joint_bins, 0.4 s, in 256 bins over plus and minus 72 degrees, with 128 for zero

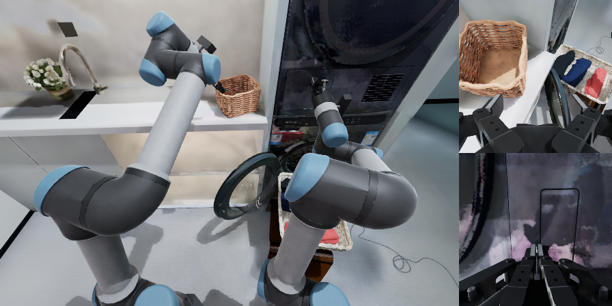R joints -206 -73 102 -220 -64 95, 701 -325 298, 98 0 18, 18 0 -98, 1. L joints -198 -74 54 -97 -115 40, 652 66 322, 26 -52 -81, -90 -44 0, 85. Camera -90 12 723, 69 2 -72, 0 -100 -3

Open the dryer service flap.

128 128 128 128 128 128 1 128 128 128 128 128 128 255
